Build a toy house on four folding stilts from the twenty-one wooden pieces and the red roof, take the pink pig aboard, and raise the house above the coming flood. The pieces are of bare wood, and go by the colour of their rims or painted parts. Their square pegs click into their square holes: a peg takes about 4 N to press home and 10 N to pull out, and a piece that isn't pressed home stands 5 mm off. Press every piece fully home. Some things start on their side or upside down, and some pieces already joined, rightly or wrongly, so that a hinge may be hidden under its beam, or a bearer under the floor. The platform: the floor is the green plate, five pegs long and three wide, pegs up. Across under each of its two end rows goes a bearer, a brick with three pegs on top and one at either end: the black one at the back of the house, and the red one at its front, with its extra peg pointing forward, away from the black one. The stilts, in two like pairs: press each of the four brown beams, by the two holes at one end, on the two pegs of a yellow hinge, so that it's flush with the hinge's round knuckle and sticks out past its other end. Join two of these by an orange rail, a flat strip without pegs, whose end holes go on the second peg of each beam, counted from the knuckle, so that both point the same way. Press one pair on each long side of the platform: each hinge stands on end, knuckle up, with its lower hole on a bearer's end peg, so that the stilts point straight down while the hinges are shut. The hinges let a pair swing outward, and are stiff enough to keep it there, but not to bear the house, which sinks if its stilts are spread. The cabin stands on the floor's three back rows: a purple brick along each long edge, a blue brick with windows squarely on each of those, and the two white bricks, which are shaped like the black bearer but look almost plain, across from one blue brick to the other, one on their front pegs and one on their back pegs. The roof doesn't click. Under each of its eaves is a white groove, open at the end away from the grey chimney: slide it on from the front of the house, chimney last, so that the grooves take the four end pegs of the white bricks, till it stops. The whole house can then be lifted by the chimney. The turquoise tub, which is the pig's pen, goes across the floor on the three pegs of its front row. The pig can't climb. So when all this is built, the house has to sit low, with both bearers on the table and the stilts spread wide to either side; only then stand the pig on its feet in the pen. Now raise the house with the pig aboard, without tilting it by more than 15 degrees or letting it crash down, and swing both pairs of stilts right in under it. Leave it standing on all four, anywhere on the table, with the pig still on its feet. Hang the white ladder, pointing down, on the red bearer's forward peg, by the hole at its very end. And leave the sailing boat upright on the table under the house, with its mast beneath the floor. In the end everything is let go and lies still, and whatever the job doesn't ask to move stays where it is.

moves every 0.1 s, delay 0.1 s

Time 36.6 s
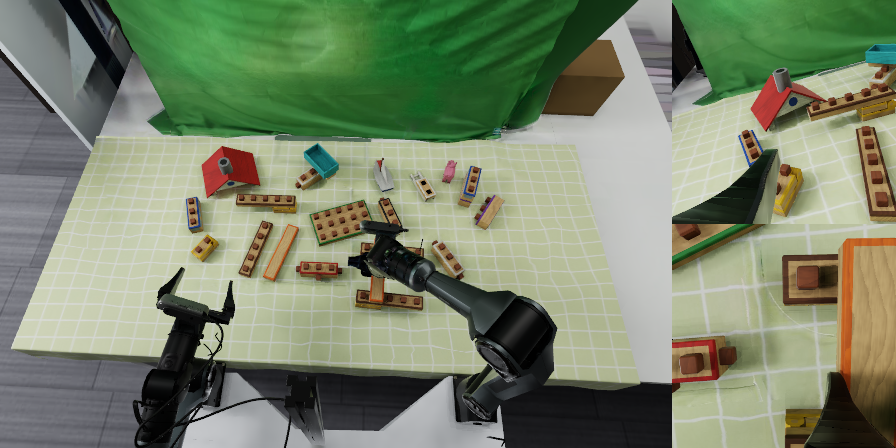C563 R527727335503597525599499490031 L433704321511520597595525484100

R500502501
hold
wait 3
R499501501
hold
R500501500
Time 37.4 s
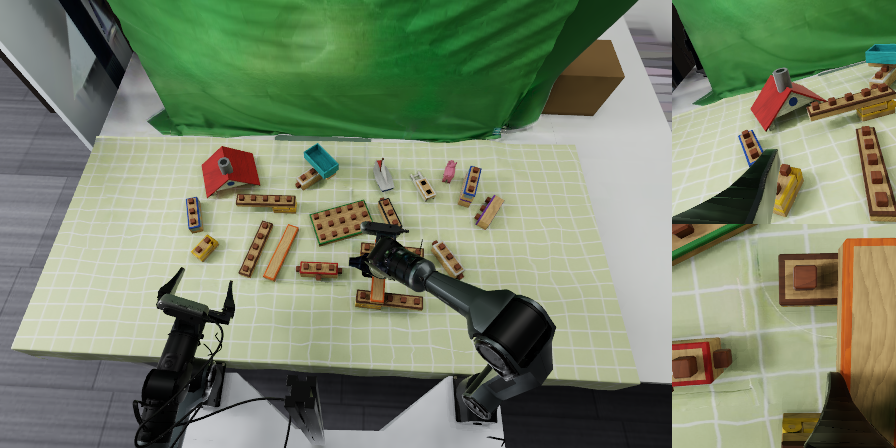C563 R528729335503597525599499490031 L433704321511520597595525484100

R500501500
R500502500
R500502500
R500502500
R500503500
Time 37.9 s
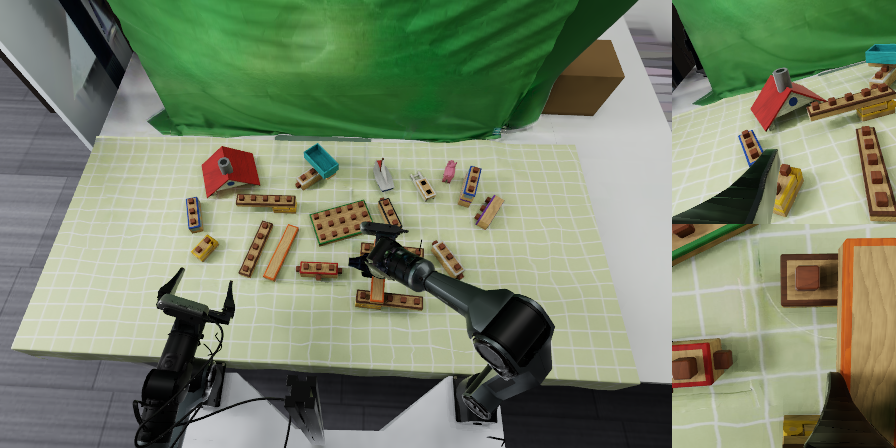C563 R527729335503597525600499490031 L433704321511520597595525484100

R500503500
R500503499
R501503499
R501503499
R500503499
R501503499
R500503499
R500503499
R500503499
R500497500
R499492500500500501490
R499491500
R500490500
R500490500
R499490500
R498490500
R498490500
R498492500
R499495500
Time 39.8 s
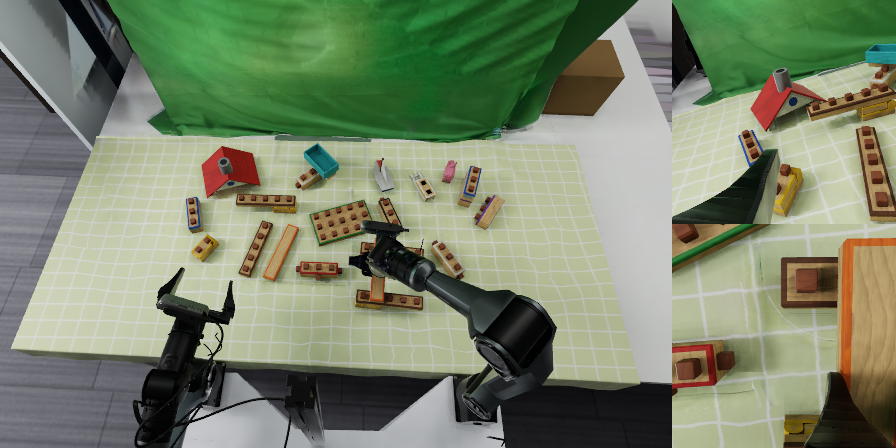C563 R527728336503597526599500490031 L433704321511520597595525484100

R499498500
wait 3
R500502500
R501505499
R501505499
R501506499
R501506498
R502506499
R501506499
R501506499
R501505499
R501505499
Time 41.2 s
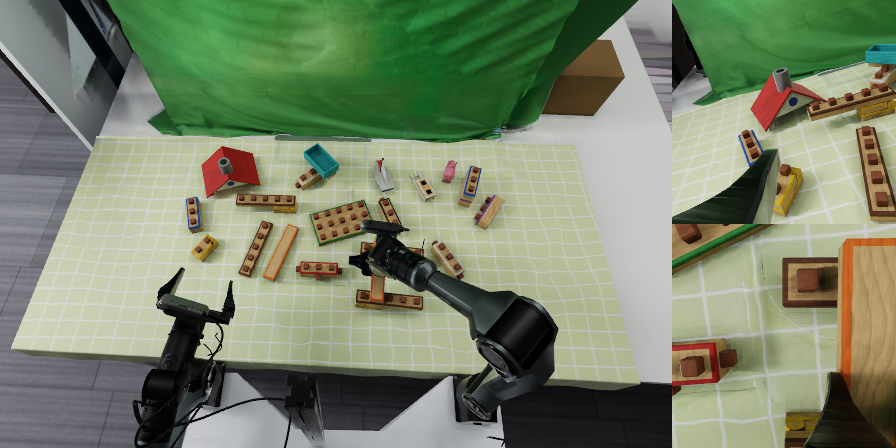C563 R527727335502597525599500490031 L433704321511520597595525484100

R501503500
R500502500
hold
hold
R501503500
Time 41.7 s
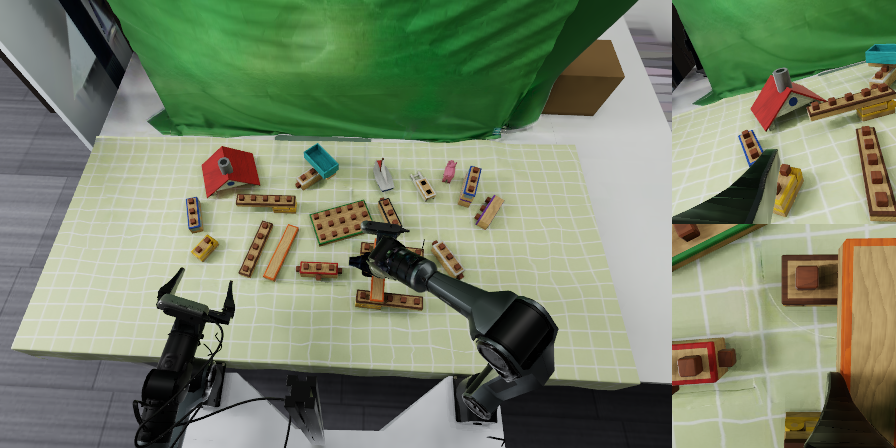C563 R527728335502597525599501490031 L433704321511520597595525484100

R501504501501501499490
R501504501
R500503500
R499502500
R499502499
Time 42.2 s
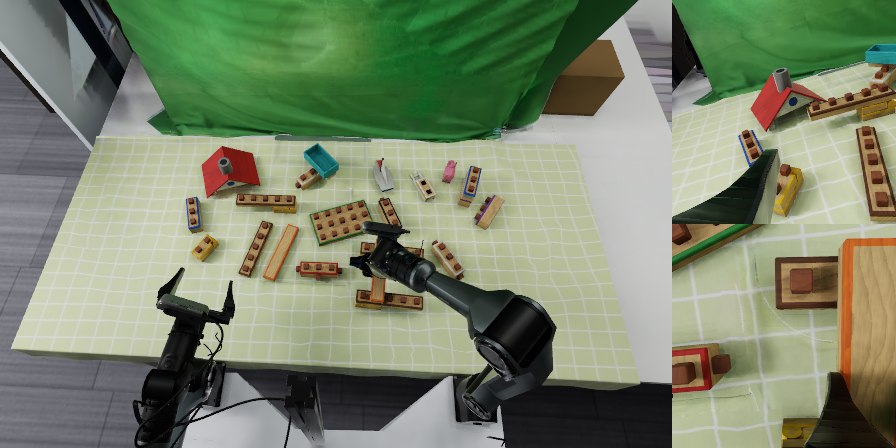C563 R528729335503596526599500488031 L433704321511520597595525484100

R499502499
R499503499
R500504499
R500505499
R500504498
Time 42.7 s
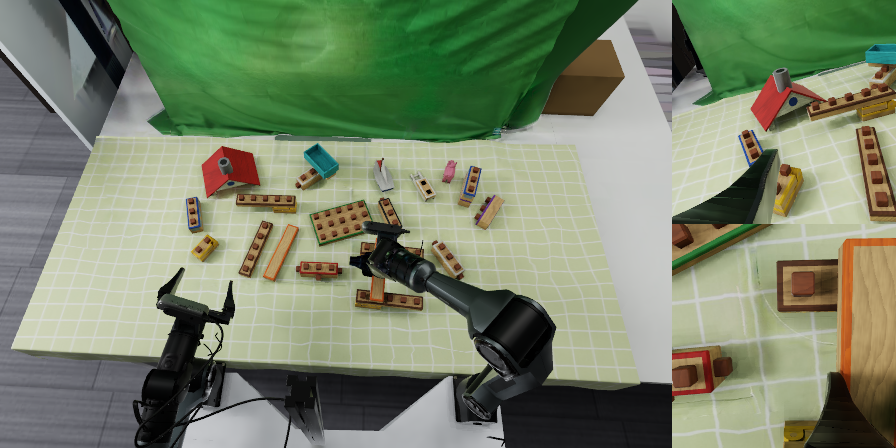C563 R528729336503596527599501488031 L433704321511520597595525484100

R500504498
R500504497
R500504497
R501504498
R501504498
R501504498
R501503498
R501498500
R500493501501500500490
R500492501
R500490501
R500490501
R499491502
R499491502
R499491502
R499490502
R499491502
R499491502
R498492502
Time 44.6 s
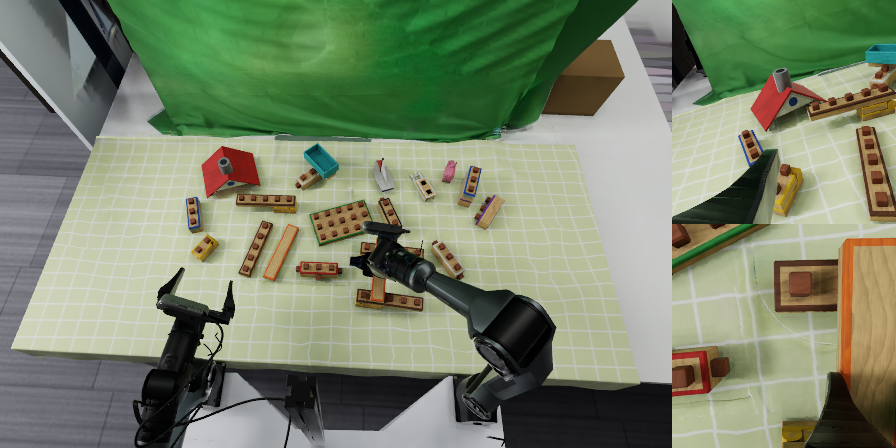C563 R528729336504596527599499488031 L433704321511520597595525484100

R497493502
R498495502
R499497501
hold
hold
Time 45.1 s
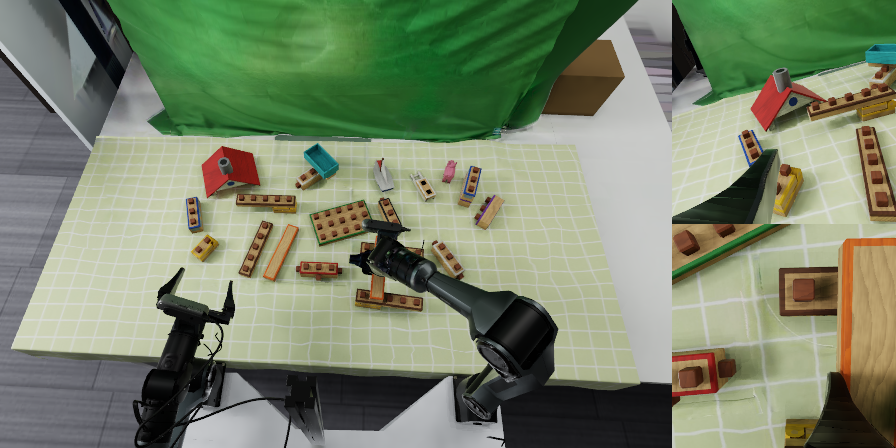C563 R528727336503596528599501488031 L433704321511520597595525484100

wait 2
R499502496
R497503492498500500490
R498504493
R500505495
R501505497
R502505497
